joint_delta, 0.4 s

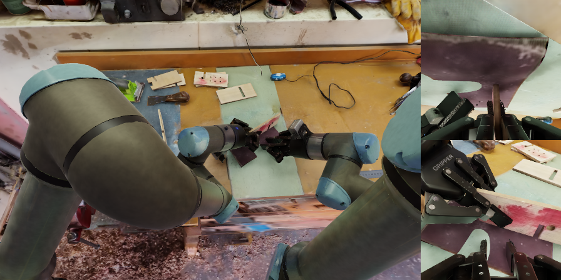R joints 58 -72 145 -172 -46 101, 479 -227 15, 46 54 -71, 77 -64 0, 28. L joints 38 -45 114 -215 -97 5, 518 -193 27, 41 -71 -57, 87 50 0, 7. Camera 100 4 742, 48 -5 -87, -6 -100 2

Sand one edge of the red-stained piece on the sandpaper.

R500500500500500500501 L506487545470496503493
